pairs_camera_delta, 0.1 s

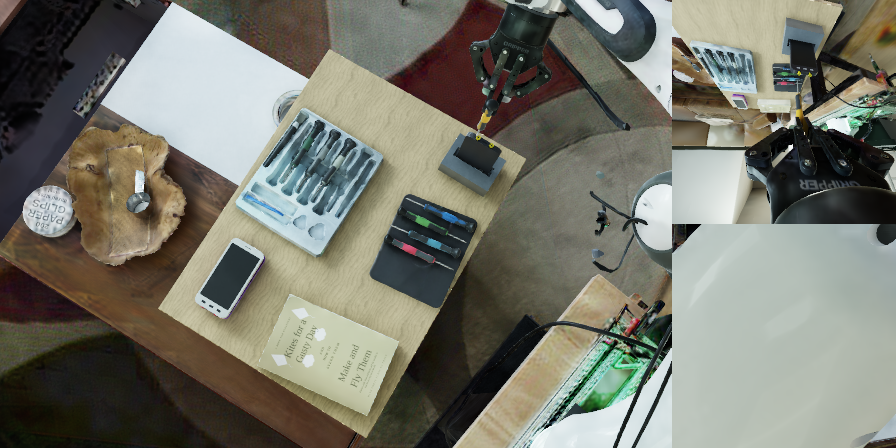R 243 -186 1215, -28 80 53, 91 39 -11, 11. Camera 1643, 0 -24 -97

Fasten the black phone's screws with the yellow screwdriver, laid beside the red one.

position x=+7 y=-1 z=+9 rotation rx=-0.1 ry=+0.8 rz=-0.2 grip=-10
